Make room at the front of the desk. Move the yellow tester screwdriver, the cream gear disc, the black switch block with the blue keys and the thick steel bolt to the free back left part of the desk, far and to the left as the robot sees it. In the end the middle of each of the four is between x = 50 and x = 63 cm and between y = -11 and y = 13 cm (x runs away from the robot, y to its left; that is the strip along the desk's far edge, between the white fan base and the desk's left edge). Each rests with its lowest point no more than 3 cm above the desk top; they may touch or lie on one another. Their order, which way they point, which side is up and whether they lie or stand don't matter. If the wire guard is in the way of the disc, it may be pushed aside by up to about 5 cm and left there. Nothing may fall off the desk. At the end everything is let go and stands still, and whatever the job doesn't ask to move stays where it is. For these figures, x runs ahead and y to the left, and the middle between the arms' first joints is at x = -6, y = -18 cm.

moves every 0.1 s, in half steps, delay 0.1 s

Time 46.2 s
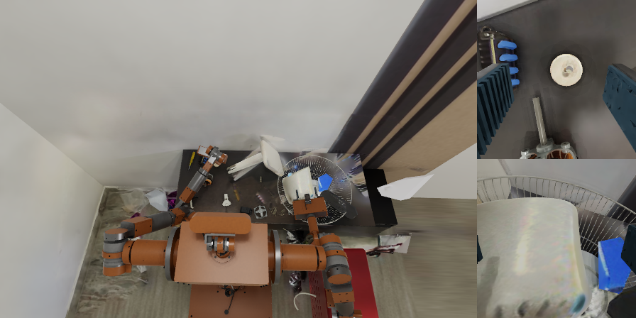C562 R590825371505538593596472506088e601803225 L468835424503592538594510467055e431796331

L615502439519524480491e489544439
L611504440521522481491
L611504440521522481493
L612506439519522480491
L612508439521524481493e485526452
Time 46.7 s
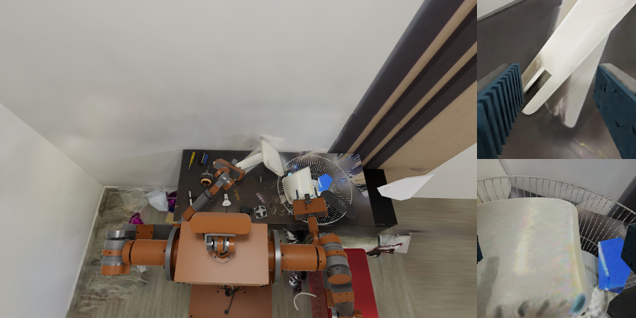C562 R590825371505538593596472506088e601803225 L500835409531579553585502448039e432806314

L608522440518520484494e488520461
L604534445514516488500
L588556460508512491500
L572572480506508494500
L541556498
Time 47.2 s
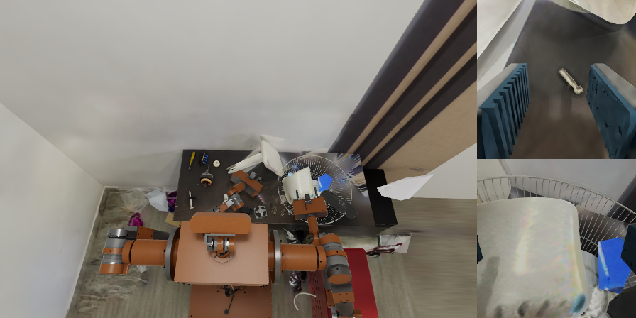C562 R590825371505538593596472506088e601803225 L527845398547567558577500436034e432809305

L520534508
L507514510
L501500504
hold
hold
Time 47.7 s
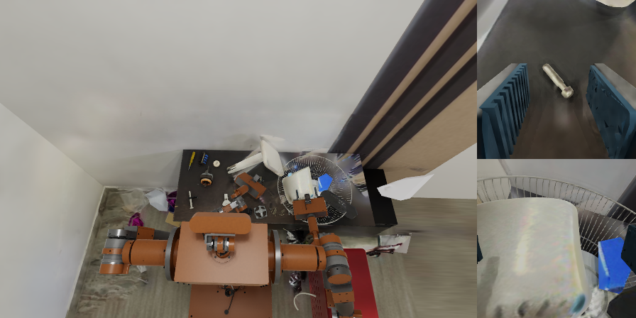C562 R590825371505538593596472506088e601803225 L530850399548567557577500436034e436807307

hold
L504502504493492499500
L507506510487484499500
L514518517487484499500
L520530522486484500500e529470542
L516526518492492500500e509478545
L509516517
